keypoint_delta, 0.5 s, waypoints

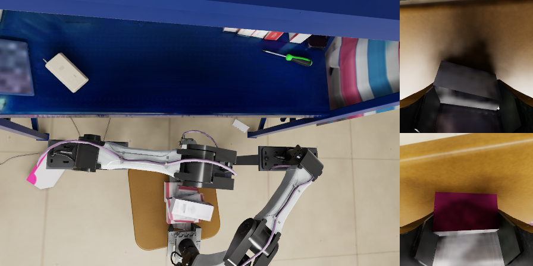R 193 1101 -227, -9 96 25, -100 -9 -1, 71. L 193 1100 -41, -11 99 1, 99 11 3, 72. Camera 849, 24 96 11, 97 -24 0

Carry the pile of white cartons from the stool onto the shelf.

R492386500465495503544503508 L497390498462496499541506506
